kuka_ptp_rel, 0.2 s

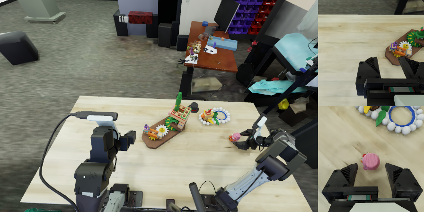R joints -48 121 91 -61 -44 -93, 360 -456 43, 50 47 -72, 70 -72 1, 76. L joints 0 44 71 -62 0 1, 237 247 309, 82 -1 -57, -1 -100 0, 57. Camera -58 76 865, 63 1 -78, 4 -100 2

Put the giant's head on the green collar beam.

R: PTP_REL {A1 0.18, A2 0.04, A3 0.41, A4 0.04, A5 0.72, A6 -0.01}
R: GRIP(76.7)
L: PTP_REL {A1 -0.22, A2 0.00, A3 0.00, A4 0.07, A5 -0.28, A6 0.00}
L: GRIP(57.7)
